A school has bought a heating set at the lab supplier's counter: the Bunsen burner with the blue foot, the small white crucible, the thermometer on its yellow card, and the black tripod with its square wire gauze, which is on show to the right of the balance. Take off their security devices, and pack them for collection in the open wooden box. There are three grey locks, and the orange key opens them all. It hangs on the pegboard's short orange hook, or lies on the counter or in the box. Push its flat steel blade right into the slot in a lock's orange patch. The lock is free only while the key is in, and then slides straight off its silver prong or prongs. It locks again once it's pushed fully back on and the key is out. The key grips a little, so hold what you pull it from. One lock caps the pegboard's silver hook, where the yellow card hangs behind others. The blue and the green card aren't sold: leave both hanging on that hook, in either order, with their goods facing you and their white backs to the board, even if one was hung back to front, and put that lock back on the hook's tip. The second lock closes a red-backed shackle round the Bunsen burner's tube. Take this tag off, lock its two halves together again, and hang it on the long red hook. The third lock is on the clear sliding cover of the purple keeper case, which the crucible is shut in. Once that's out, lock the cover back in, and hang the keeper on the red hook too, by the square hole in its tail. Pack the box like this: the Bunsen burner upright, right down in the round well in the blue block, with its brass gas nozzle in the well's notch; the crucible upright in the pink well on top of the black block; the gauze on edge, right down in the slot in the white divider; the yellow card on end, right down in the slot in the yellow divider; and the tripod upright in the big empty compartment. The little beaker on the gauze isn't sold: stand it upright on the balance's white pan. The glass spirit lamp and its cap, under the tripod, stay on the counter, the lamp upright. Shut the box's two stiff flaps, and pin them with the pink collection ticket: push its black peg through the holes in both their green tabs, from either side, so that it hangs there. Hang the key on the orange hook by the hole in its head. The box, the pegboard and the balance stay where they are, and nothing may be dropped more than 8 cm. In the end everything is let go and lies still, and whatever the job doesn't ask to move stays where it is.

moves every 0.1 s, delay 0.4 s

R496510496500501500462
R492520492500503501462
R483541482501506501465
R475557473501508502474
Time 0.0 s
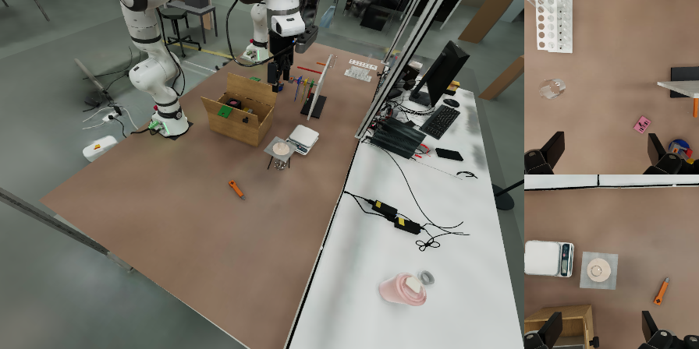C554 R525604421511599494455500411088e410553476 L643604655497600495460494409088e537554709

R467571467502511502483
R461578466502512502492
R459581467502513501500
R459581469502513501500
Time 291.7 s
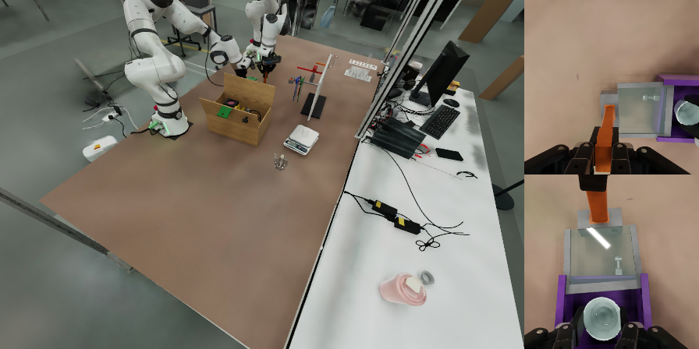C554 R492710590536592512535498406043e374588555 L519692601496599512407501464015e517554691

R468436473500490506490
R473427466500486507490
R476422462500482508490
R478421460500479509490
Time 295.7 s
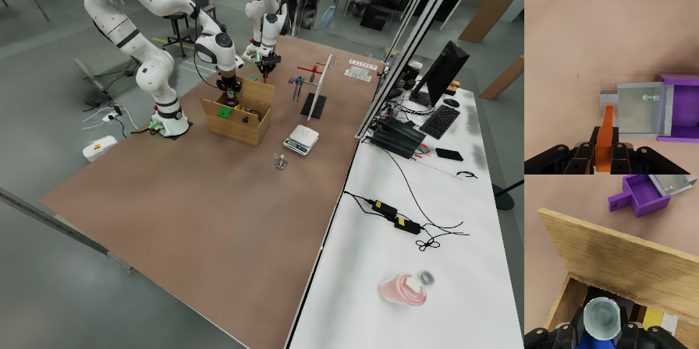C554 R468677520500593537600500500043e365553494 L519693601497599512407501464015e517554691

hold
hold
hold
R500506500
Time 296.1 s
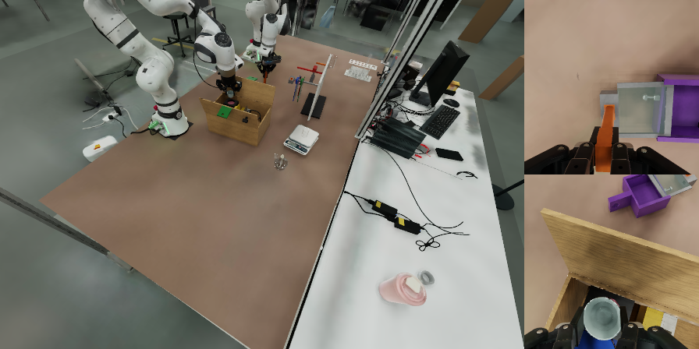C554 R467677520500593537600500500043e364553494 L519693601497599512407501464015e517554691

R500513499
R501519499
R502525499
R503526500
R503525500
R504522501
R504519501
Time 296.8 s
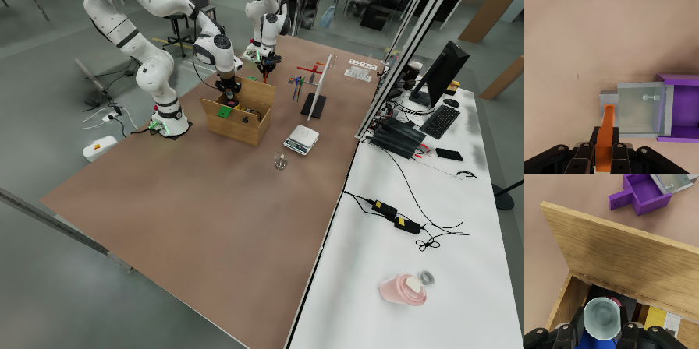C554 R467679519501593537600499499043e365553494 L519693601497599512407501464015e517554691

R504514501
R503510501
R504507502
R504505502
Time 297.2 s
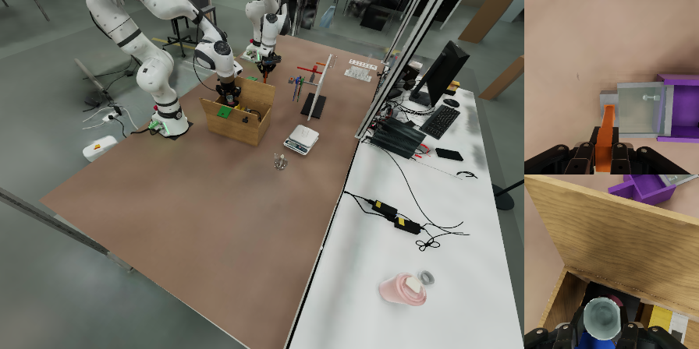C554 R466685519501593537600500499043e370552493 L519693601497599512407501464015e517554691

R504504502
R504504502
R503504501
R503503502
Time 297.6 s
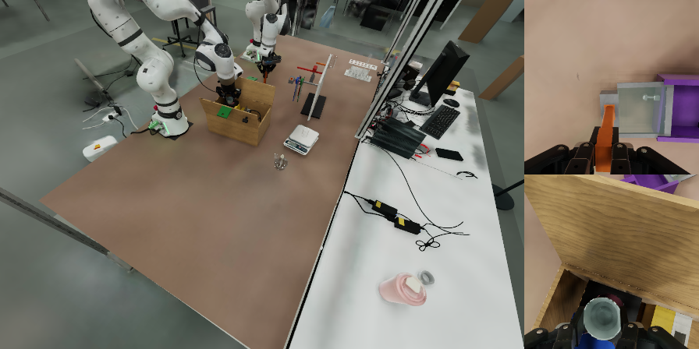C554 R466687519500593537600500499043e373551493 L519693601497599512407501464015e517554691

R503501502
R503500502
R502499501
hold
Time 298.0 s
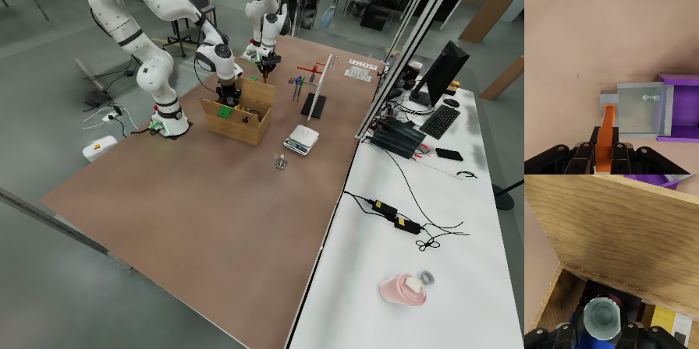C554 R466688519500593537600500500043e374551493 L519693601497599512407501464015e517554691

hold
hold
hold
R500499499500500500514
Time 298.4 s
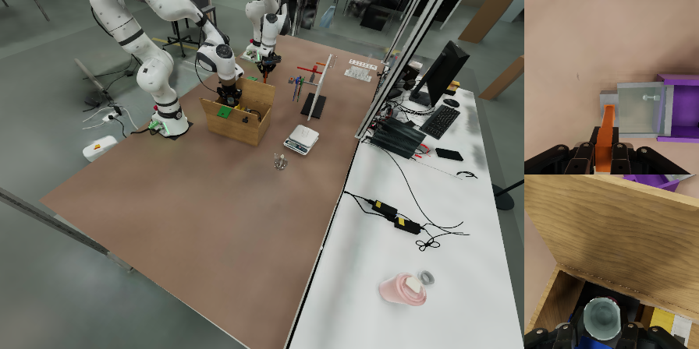C554 R467688520500593537600500500043e375551493 L519693601497599512407501464015e517554691

R500499499500500500512
R500499499500500500512
R499499499500500500506
hold
hold
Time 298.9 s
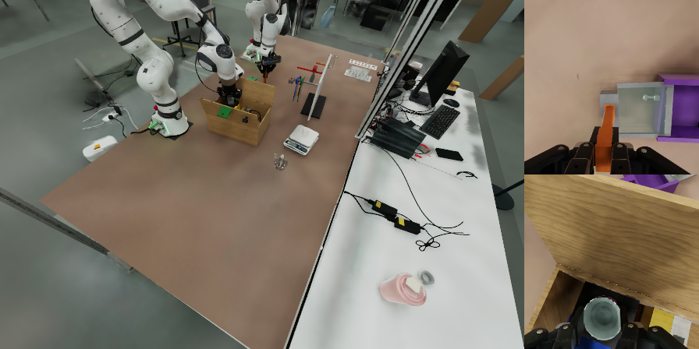C554 R467688520500593537600500500045e375551493 L519693601497599512407501464015e517554691

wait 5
R499490495
R499480492
R499466488500500500491
R499456485499500500491
R499444490498501501493
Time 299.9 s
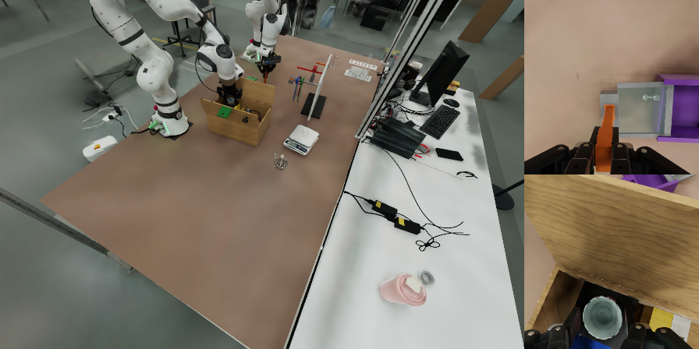C554 R467688519500593537600500500054e375551493 L519693601497599512407501464015e517554691

R498437497496501501500
R498426509488504501500
R498419519481507500500
R499422532476516496500
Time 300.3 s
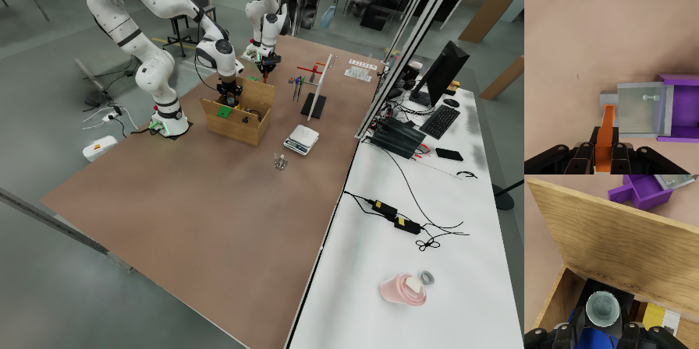C554 R468680517500592538600500501045e368552494 L519693601497599512407501464015e517554691

R500428541473524492500
R501445546482532488500
R502458548491537485500
R504475550504541484500
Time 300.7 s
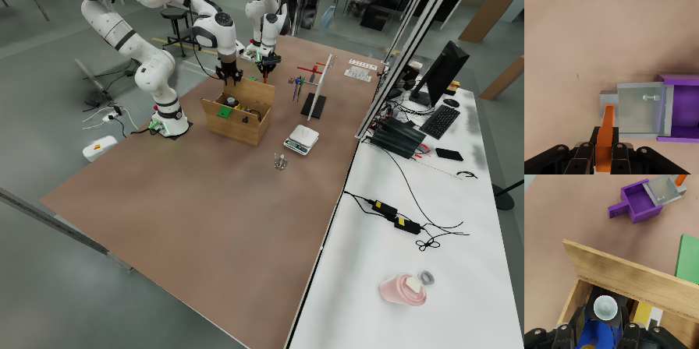C554 R469659521501595530600500499045e354558498 L519693601497599512407501464015e517554691

R508486556513544482500
R509503560517546486500
R509516560519547490500
R509536559518545496500e501510526
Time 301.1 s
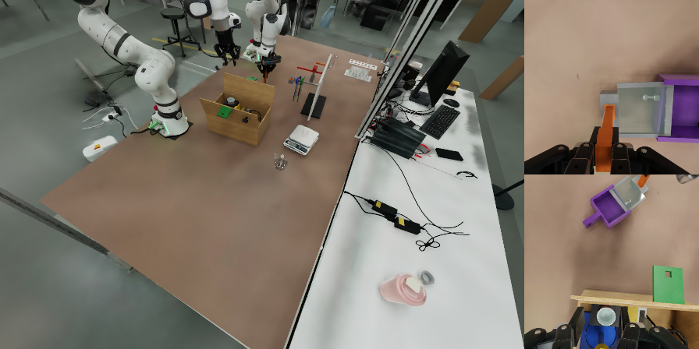C554 R468642537517598511595486472045e340568504 L519693601497599512407501464015e517554691

R510549559517543500500e515500531
R510563554515535502500
R509571553513529503500
R508575548511520504500
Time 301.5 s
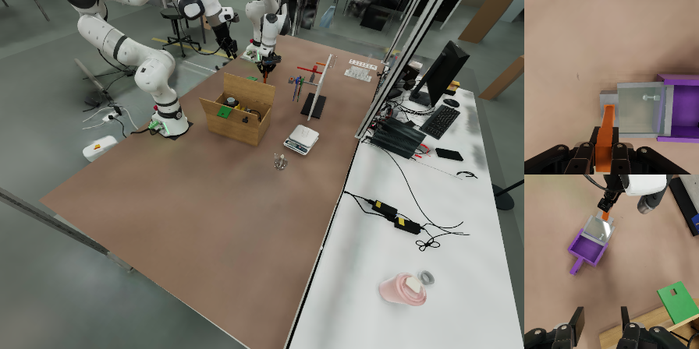C554 R469643557535593514572483432045e332576510 L519693601497599512407501464015e517554691

R507575545510514504500
R505570539509509503500
R503564535508505503500
R502553531507503502500e558481524
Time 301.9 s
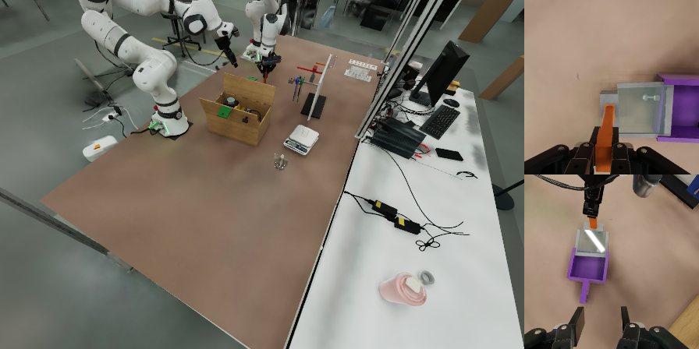C554 R471663570541591511544491411045e336578521 L519693601497599512407501464015e517554691

R501544529507501502500e553486522
R501529528506499501500
R501518526506499501500
R502504525506499500500
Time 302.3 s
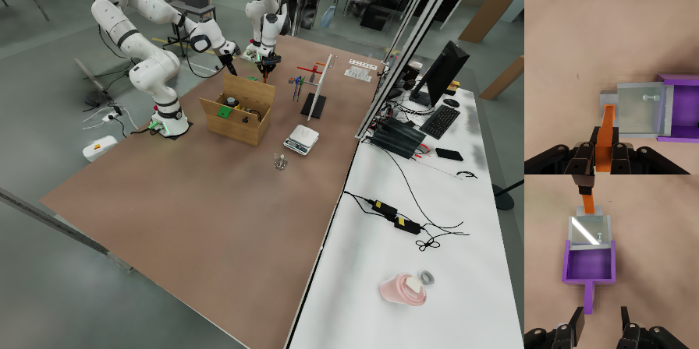C554 R472687576541591509535494406045e348576532 L519693601497599512407501464015e517554691

R501496523506498499500
R501491522505498499500
R500490520505498499500
R500490520505499499500
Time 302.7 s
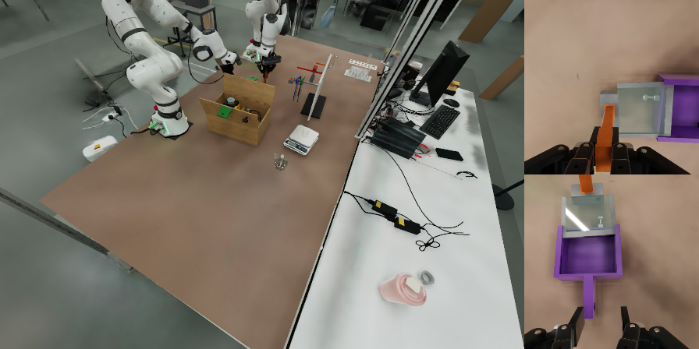C554 R472700577539592509533495406045e358576539 L519693601497599512407501464015e517554691

R500490519505499499500
R499491516504499499500
R499494511503499500500
R499497505
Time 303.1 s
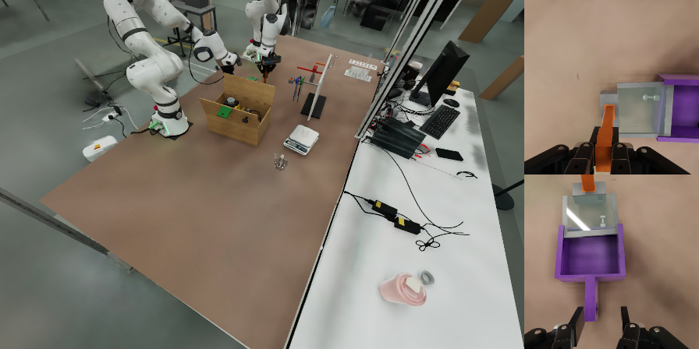C554 R473701579539592510534496406045e359576540 L519693601497599512407501464015e517554691

hold
hold
R501501498
R501501498
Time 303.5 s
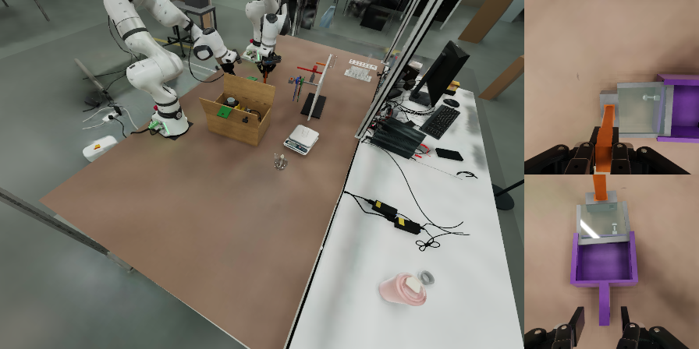C554 R472699583539591514535500406045e361575539 L519693601497599512407501464015e517554691

R500501498
R500501498
R500501498
R500501498
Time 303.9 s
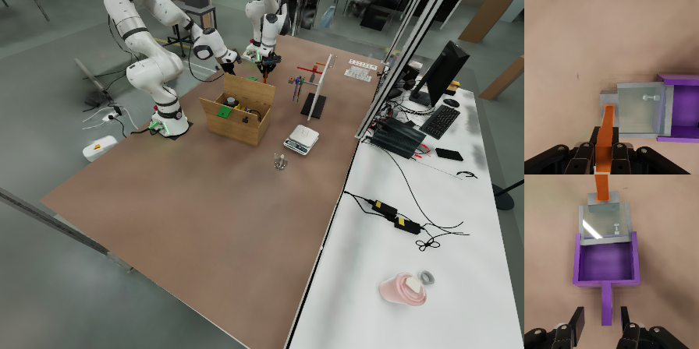C554 R472699584539591515535501406045e362574539 L519693601497599512407501464015e517554691

R501501498
R501501498
R505510499
R509518500
R514526503
R518528506
R519525509
R518521509
R515517510
R513515511
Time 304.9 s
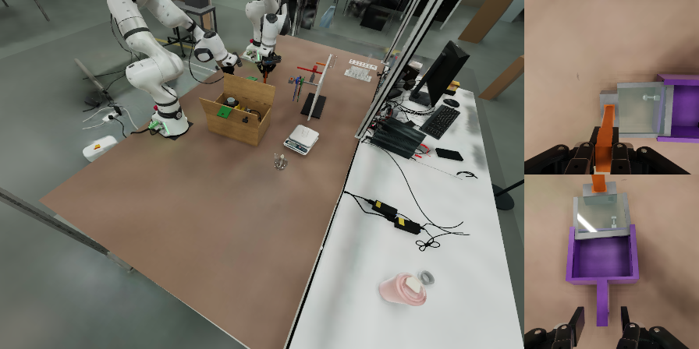C554 R473704582538591515535501406045e364576542 L519693601497599512407501464015e517554691

R509510510
R507506510
R505502509
R504500509
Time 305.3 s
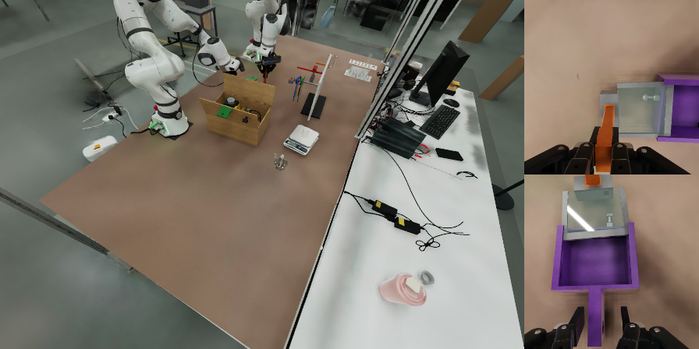C554 R477711583539591514534500406045e368581548 L519693601497599512407501464015e517554691

R503499508
R503499508
R503500507501499500460
R503500504500500500460
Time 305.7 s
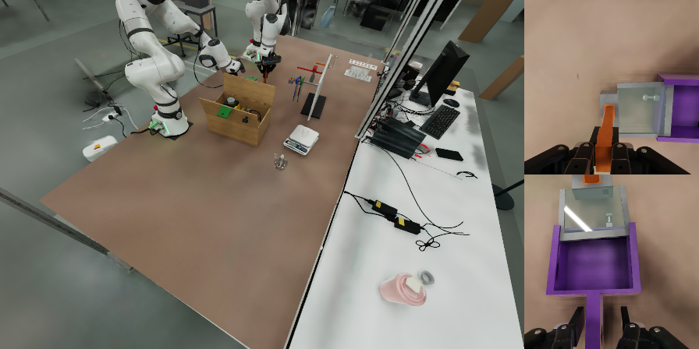C554 R478713583540591513534499406045e368583550 L519692601497599512407501464015e517554691

R502500502500500500460
R501500500500500500467
R500499499500500500476
R500499499500500500485
